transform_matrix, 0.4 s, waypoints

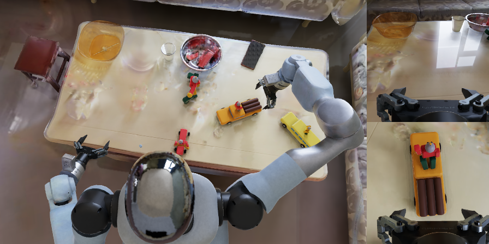R 491 -416 105, -1 20 -98, 97 24 4, 103. L 305 327 140, 79 -22 -58, -27 -96 1, 103. Camera -12 -42 1298, 31 -1 -95, -2 -100 0
right matrix: -0.240 0.971 -0.007 0.491 0.952 0.237 0.195 -0.416 0.191 0.040 -0.981 0.105; gripper: 0.103
left matrix: 0.555 -0.271 0.786 0.305 -0.152 -0.963 -0.225 0.327 0.818 0.005 -0.576 0.140; gripper: 0.103

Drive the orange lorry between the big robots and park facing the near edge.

right matrix: -0.294 0.955 -0.035 0.494 0.941 0.295 0.165 -0.417 0.168 0.015 -0.986 0.096
